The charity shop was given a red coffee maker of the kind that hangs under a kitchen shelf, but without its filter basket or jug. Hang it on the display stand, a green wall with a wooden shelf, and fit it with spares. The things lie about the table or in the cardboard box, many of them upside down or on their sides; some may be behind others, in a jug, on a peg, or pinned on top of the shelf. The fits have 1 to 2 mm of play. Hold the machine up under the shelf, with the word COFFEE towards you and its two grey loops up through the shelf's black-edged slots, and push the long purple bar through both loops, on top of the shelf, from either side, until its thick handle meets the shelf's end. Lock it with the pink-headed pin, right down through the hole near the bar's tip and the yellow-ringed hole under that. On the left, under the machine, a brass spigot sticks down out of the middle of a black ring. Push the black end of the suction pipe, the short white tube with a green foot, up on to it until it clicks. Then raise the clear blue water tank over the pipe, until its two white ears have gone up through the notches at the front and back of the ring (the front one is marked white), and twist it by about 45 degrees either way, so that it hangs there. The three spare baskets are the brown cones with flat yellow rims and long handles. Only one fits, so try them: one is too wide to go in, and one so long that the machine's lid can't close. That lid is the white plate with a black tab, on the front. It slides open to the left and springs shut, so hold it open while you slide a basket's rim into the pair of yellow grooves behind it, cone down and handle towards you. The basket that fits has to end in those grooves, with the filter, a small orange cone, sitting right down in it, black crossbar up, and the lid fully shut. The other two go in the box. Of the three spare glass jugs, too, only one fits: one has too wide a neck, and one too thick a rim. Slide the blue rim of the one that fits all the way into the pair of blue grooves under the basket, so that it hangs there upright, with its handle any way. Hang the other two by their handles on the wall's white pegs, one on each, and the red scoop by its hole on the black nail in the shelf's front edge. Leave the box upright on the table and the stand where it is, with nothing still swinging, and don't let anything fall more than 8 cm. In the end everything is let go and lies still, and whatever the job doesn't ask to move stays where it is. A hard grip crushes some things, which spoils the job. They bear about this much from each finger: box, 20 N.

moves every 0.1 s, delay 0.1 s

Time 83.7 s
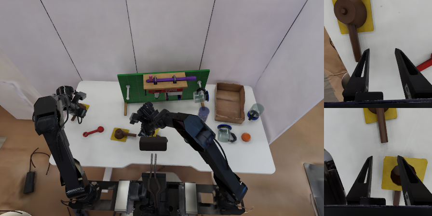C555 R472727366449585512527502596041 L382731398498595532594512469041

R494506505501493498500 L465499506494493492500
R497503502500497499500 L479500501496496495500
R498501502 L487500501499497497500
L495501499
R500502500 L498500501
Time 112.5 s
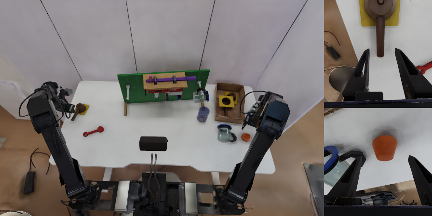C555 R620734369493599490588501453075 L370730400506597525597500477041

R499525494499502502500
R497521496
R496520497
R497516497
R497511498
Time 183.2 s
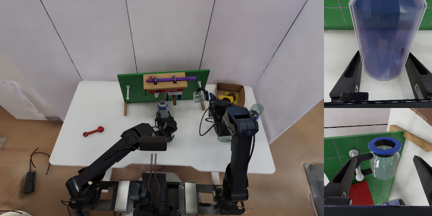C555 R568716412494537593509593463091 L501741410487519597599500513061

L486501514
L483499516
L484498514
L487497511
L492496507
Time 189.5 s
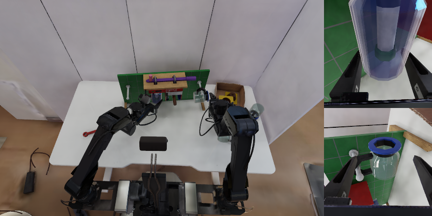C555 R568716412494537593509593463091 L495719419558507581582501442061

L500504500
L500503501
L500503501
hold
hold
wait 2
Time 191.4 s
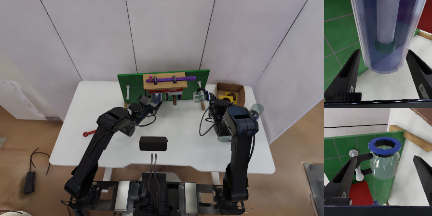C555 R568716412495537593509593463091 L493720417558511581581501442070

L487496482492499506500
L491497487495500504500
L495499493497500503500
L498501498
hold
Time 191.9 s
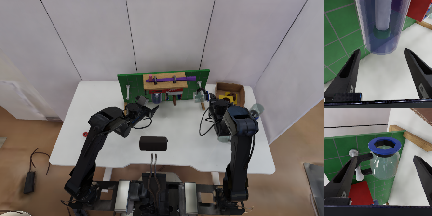C555 R568716412494537593509593463091 L489720411557523579581501442070

hold
hold
hold
L495500498498498499467
L490500496495497498467
L472501487484491494481
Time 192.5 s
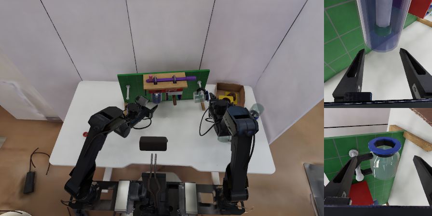C555 R568716412494537593509593463091 L488721410556525579582500443048

L456502479475485491500
L443503471472479489500
L438505467470476488500
L435511464469474489500
L434511466471471489500
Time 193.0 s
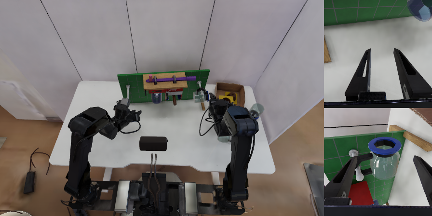C555 R568716412494537593509593463091 L464725398537555575592465480037

L436510469472468488500
L437510471473466488500
L441507475475464489500
L444506477475463489500
L449502482477462489500
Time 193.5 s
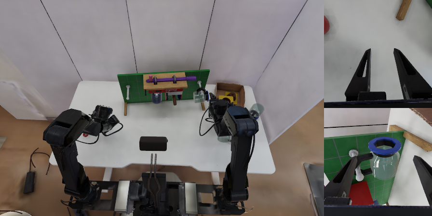C555 R568716412494537593509593463091 L430733380510587549568458560037

L451500485479461490500
L455497490480461491500
L457497494480459492500
L461497500482459494500
L463498502482461495500
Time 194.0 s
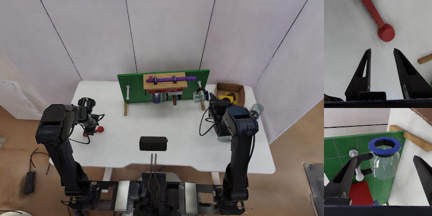C555 R568716412494537593509593463091 L410732374500598520510480597037

L470498504486468497500
L475499505489473499500
L486499503493483499500
L492500503497491499500
L496500501499496500500
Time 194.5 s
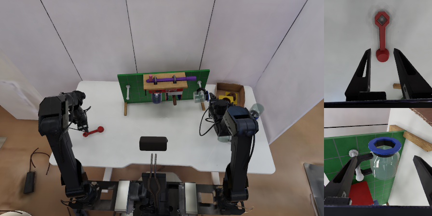C555 R568716412494537593509593463091 L398731375500600500465500594037

hold
hold
hold
L500504501
L500508501
L500518501
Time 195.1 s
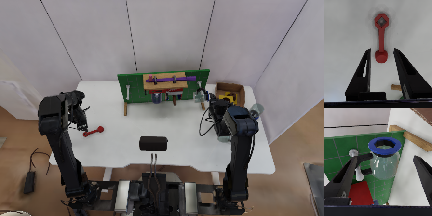C555 R568716412494537593509593463091 L397731375500600499464501593037

L500526500501499500500
L501527498
L501524497
L500521498
L501520498
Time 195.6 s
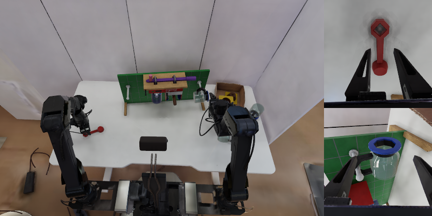C555 R568716412494537593509593463091 L397742376500600501463499593037

L501515498
L501510498
L500505499499499500463
L500502500500499499463
L501501500500500499479
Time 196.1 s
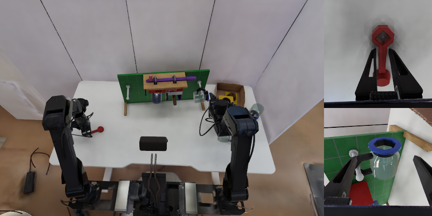C555 R568716412494537593509593463091 L397747376500600500463500593017

L500501499500500500490
L500501500500500500490
L500500500500500500490
L500495501
L500491501
L500482501
L500476501
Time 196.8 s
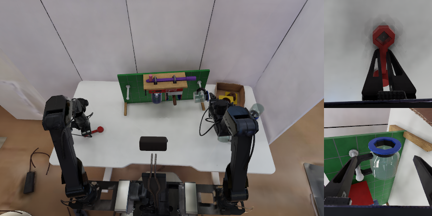C555 R568716412494537593509593463091 L397745374501600497463503593012

L500478503
L500485503
L500492501
L500496501
L500497501
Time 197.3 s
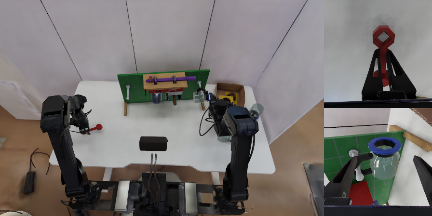C555 R568716412494537593509593463091 L397739375500600499463502593012

L500498501
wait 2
L502497499502503502490
L504497497503506503490
L512492489507518508490
L518488483510529513490
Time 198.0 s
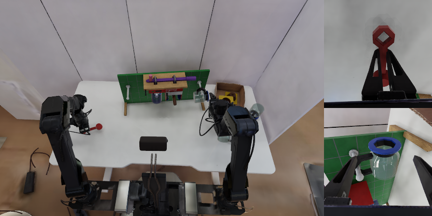C555 R568716412494537593509593463091 L398738374495600505472494596012

L525483480513535517490
L527483480515538519490
L531482487516539521490
L532481494518537523490
L540477506520536523490
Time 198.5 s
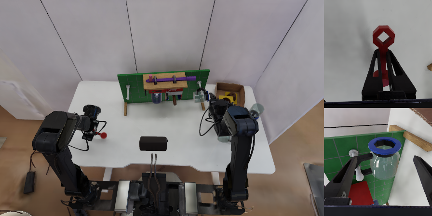C555 R568716412494537593509593463091 L409729369475589537535472590012

L546473512520535524490
L555467518522532524490
L561464518523529523490
L566463516522526521490
L566463514522521520490
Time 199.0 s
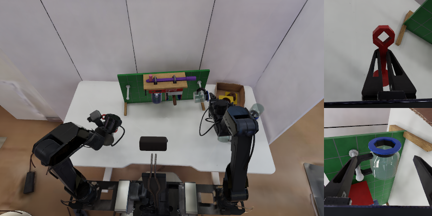C555 R568716412494537593509593463091 L433711377475553581586473543012

L568466515520517518490
L569469515519514516490
L568475520517510514490
L566482524516508512490
L555491525513505509490
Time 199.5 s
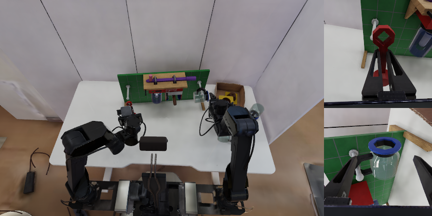C555 R568716412494537593509593463091 L465694386487514598599493514012

L544498522510503506490
L527502514506501504490
L516502508504501502490
L508502503
L503500500
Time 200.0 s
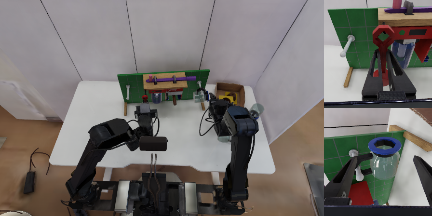C555 R568716412494537593509593463091 L480693394490501600600501510012

hold
hold
L502501499
L502501499
hold
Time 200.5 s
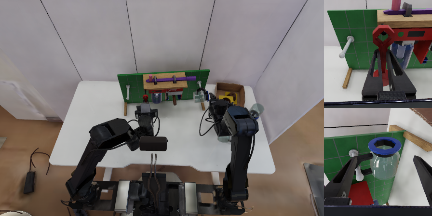C555 R568716412494537593509593463091 L480692394490500600600500510012

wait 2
L500500502
L500501503501501499490
L499501507
L499503511
L497502514
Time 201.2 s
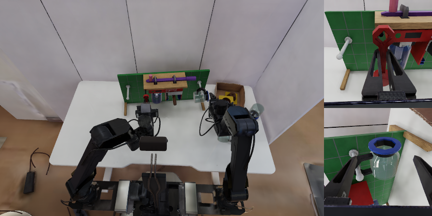C555 R568716412494537593509593463091 L481692395492499600600499508012

L497502514
L497502514
L497502513
L498504508
L498506504
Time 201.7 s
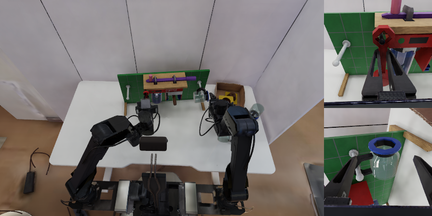C555 R568716412494537593509593463091 L481692401492499600600500508012

L499505502
L498503501
L498501501
L498501501
L498501501
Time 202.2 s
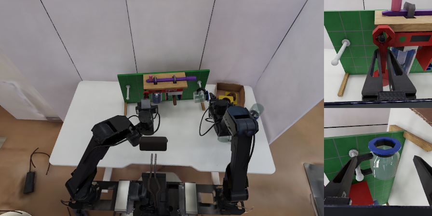C555 R568716412494537593509593463091 L481693401491499600600500509012

L498501501
hold
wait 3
L500500501500500500514
L500500500500500500514
L500501500500500500510
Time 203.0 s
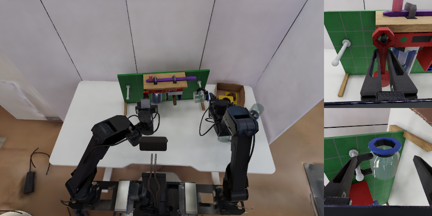C555 R568716412494537593509593463091 L480693402491499600600500509018

hold
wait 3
L501499497
L501498493
L501498485
L503499479
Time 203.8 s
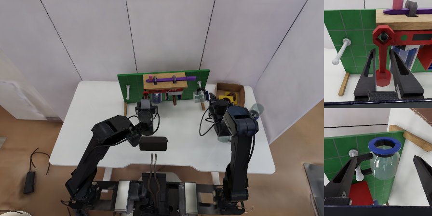C555 R568716412494537593509593463091 L480694400491499600600500509024

L504498475
L504498473
L504498480
L503497487
L501498494
